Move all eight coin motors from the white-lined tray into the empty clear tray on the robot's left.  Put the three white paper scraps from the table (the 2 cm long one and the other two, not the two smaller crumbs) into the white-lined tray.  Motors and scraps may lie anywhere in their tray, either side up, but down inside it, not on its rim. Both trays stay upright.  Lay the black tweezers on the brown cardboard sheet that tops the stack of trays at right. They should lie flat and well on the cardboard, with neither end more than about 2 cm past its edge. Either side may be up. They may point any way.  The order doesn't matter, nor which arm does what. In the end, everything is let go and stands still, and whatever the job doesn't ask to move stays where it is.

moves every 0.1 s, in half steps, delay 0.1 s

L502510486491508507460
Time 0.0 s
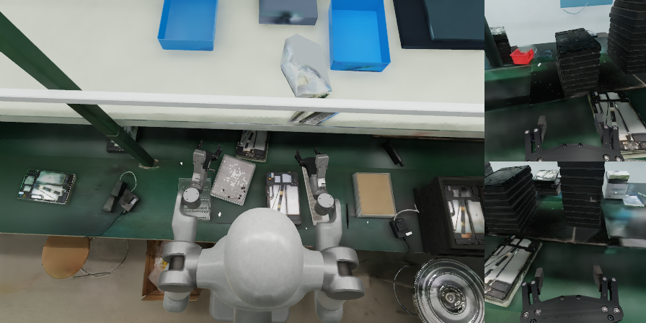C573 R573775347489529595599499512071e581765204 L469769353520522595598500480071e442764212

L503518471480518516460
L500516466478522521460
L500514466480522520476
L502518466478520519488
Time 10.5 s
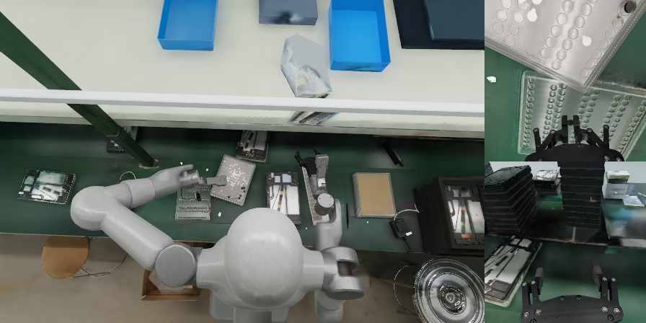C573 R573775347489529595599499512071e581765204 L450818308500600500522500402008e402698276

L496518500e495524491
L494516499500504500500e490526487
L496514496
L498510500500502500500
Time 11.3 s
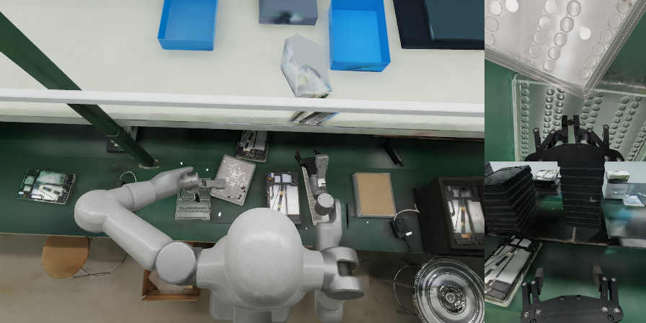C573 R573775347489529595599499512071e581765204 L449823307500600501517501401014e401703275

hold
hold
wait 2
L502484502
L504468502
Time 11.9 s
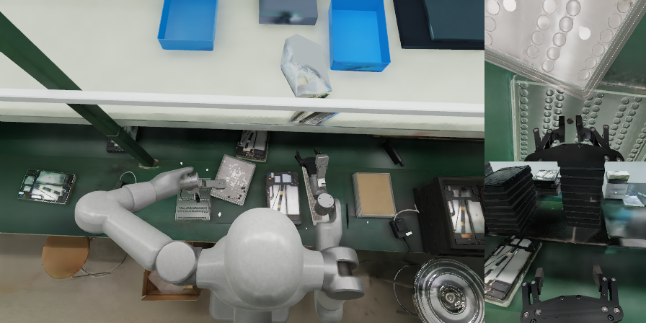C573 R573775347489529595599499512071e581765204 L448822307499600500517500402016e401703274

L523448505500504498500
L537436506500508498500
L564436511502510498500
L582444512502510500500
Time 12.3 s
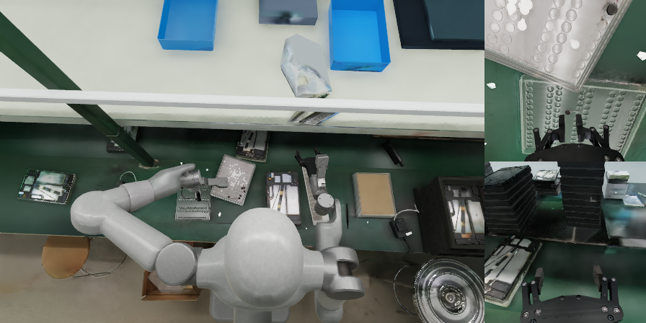C573 R573775347489529595599499512071e581765204 L455811308499600499514499401016e402700276

L586466510502510498500
L582484510502508498500e537516542
L569494504500506500500
L569500506500506500500
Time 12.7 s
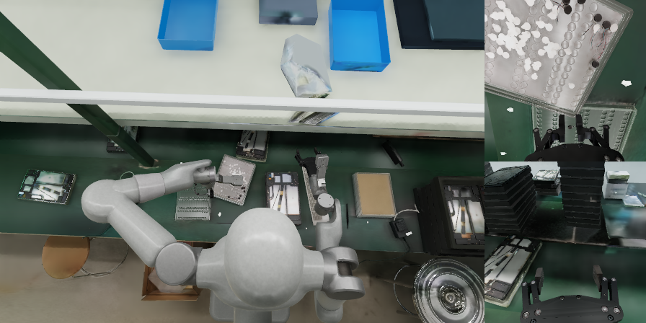C573 R573775347489529595599499512071e581765204 L473807310499600500509500400016e410701285

L571502506500506498500
L569502506500508498500
L567504506500508500500e555504542
L565504506e557500540
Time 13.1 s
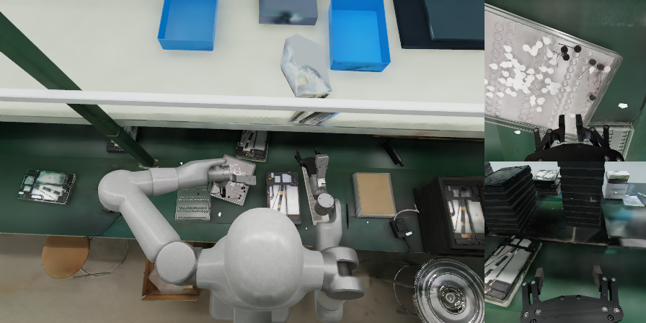C573 R573775347489529595599499512071e581765204 L487807311500600499504499400016e419704292

L553502508502506500500
L535500506
L529500503500504500500
L529502503e535482520
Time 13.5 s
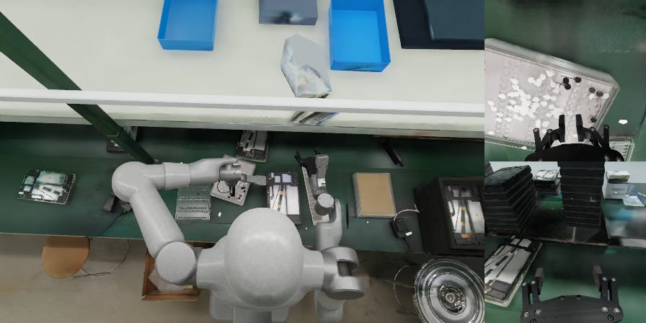C573 R573775347489529595599499512071e581765204 L494808311500600500502500400016e427704297

L528500501500504500500e537476520
L519498508
L517500504
L512500503
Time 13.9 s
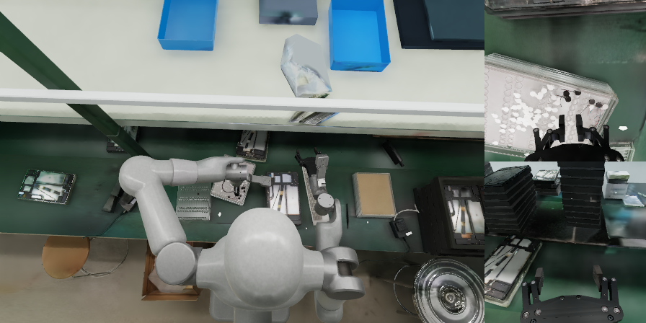C573 R573775347489529595599499512071e581765204 L498808312500600500500500400016e432701300

L512500501500504500500e525472511
L514502502e532464514
L511500509502506502500
L509500505
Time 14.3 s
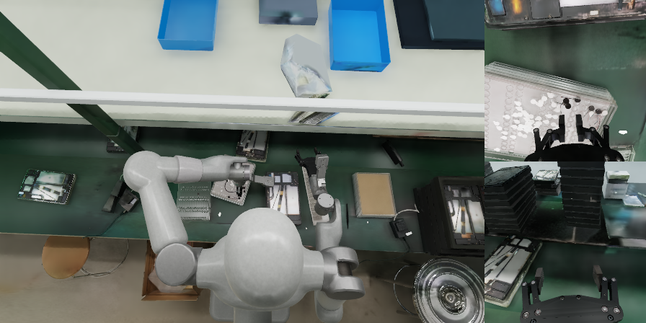C573 R573775347489529595599499512071e581765204 L501808312500600500498500400016e436699302

L504500502
Le506488501
Le504488502
L498498504
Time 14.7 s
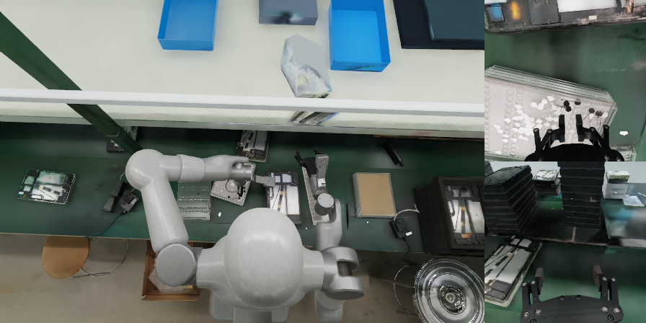C573 R573775347489529595599499512071e581765204 L501808312500600500497500400016e437698302

hold
hold
hold
L500510500
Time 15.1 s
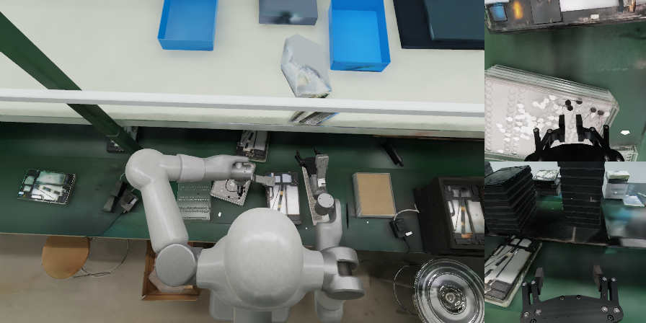C573 R573775347489529595599499512071e581765204 L501808312500600500497500400016e438697302

L500518500
L500520498
L500516496e515492504
L500516498e517490504
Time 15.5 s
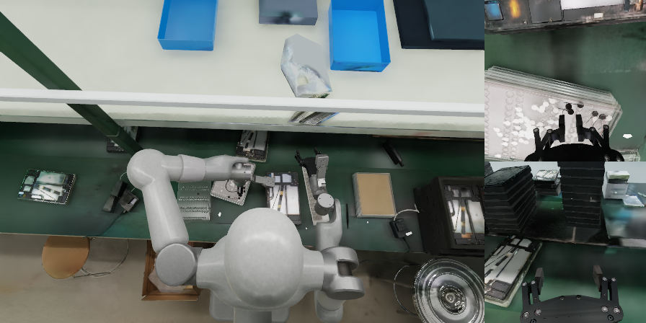C573 R573775347489529595599499512071e581765204 L501812312500600500497500400016e439698303

L498512504
L498510502
L500510498
L500508498500502500495
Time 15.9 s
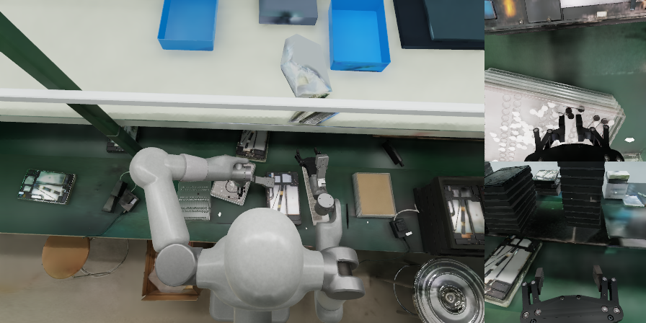C573 R573775347489529595599499512071e581765204 L501813312500600500497500400016e441698303

L500506498500502500495
L500504498500500500493
L500502498500500500495
hold
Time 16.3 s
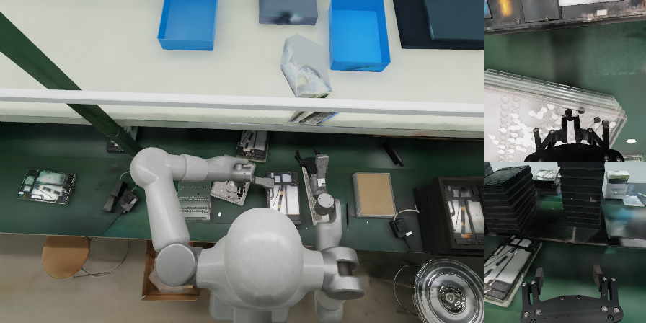C573 R573775347489529595599499512071e581765204 L501814312500600500496500400008e441698303

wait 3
L500490500500500500495
L500478500500500500495
L482460502500506500495
L464450502500512500504
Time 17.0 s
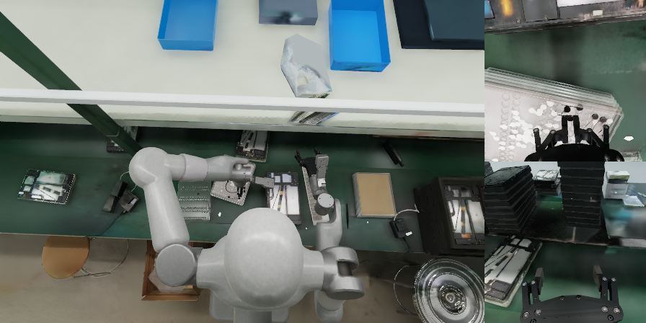C573 R573775347489529595599499512071e581765204 L500810312500600499494499400008e438695302

L442468507502512500500
L430488508502512500500
L424498505500510500500
L452498504500506500500e455504479
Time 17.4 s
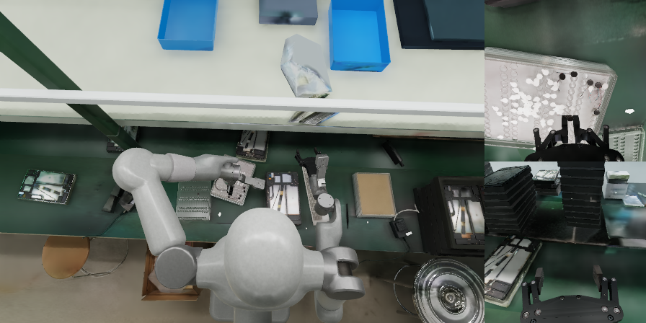C573 R573775347489529595599499512071e581765204 L486806313500600500485500401008e429688298

L452498502500506502500e449514476
L443502499498508498500
L430502500498510498500
L452500504500506502500
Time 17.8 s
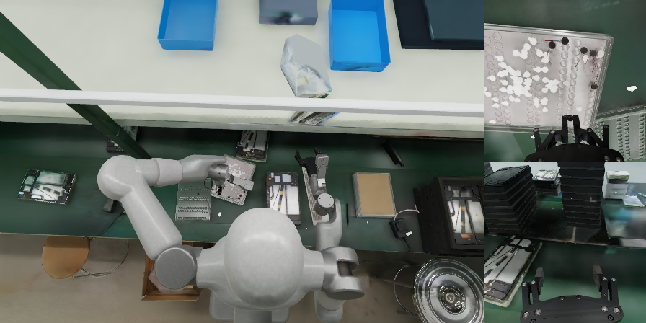C573 R573775347489529595599499512071e581765204 L474807313500600499478500402008e420688293

L454504501500506502500e452520469
L440510503502510500500e439528459
L431516498500508498500
L457510497
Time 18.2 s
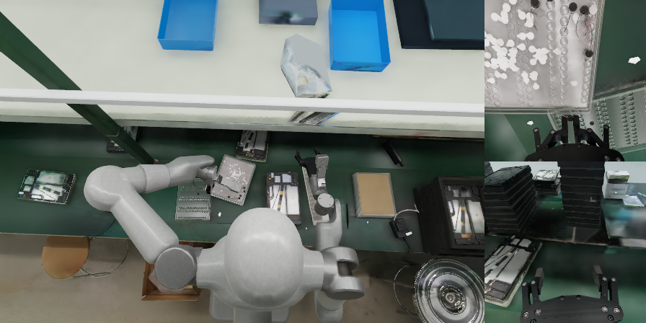C573 R573775347489529595599499512071e581765204 L464809314500600500472500404008e413690287

L466522502500504500500e475528479
L468534506500508500500e474542481
L470540498498506500500
L478530501500506500500
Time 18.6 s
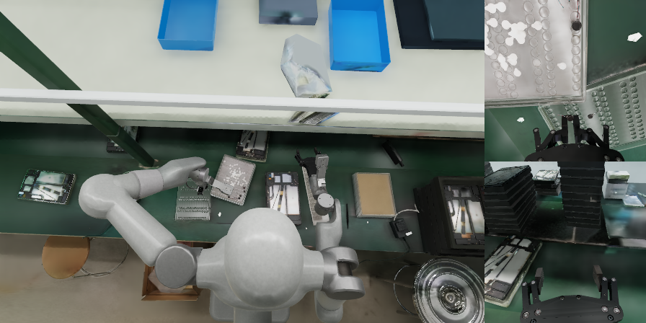C573 R573775347489529595599499512071e581765204 L458814314500600500467500406008e408695284

L484526502500506500500e486530488
L488524501500508500500e486536486
L496522498
L496516498500504500500
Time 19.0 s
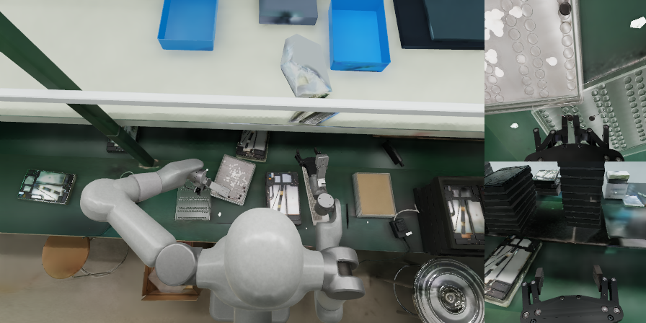C573 R573775347489529595599499512071e581765204 L455820314500600500462500408008e407700282

L496514502500506500500
L496512502e495520493
L496514502500504500500e493524489
L498514500
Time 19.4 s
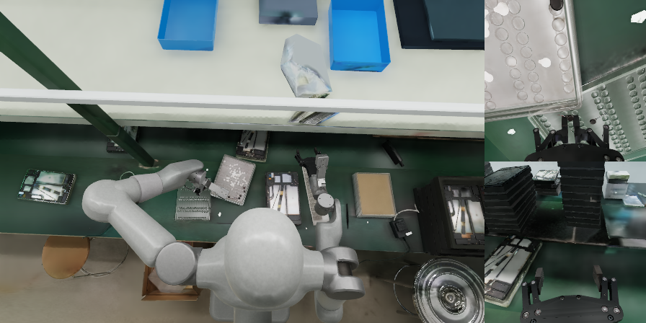C573 R573775347489529595599499512071e581765204 L454822314500600500459500409008e407702282

L498508500500502500514
L498504502502500500508
hold
hold
